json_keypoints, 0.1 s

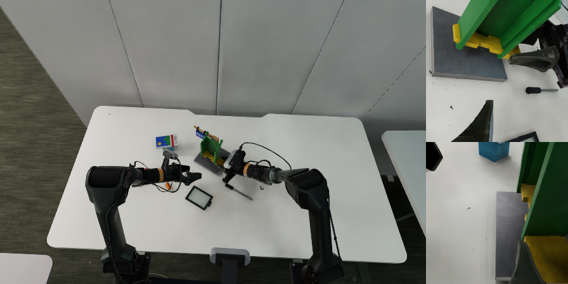R 429 6 53, 44 75 -49, 87 -50 2, 36. L 351 126 111, 35 -83 -43, -59 -55 59, 92. Camera -80 48 1042, 53 0 -85, 4 -100 3
{"right": {"points": [375.2, -84.4, 111.5, 404.4, 19.8, 52.6, 452.7, -8.0, 53.7]}, "left": {"points": [309.1, 226.3, 163.1, 318.0, 95.5, 144.6, 383.8, 157.2, 78.3]}}

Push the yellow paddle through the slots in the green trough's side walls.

{"right": {"points": [378.0, -81.2, 112.4, 422.7, 14.1, 54.0, 440.0, 4.1, 54.3]}, "left": {"points": [309.2, 226.3, 163.2, 317.9, 95.4, 144.6, 383.9, 157.5, 78.1]}}
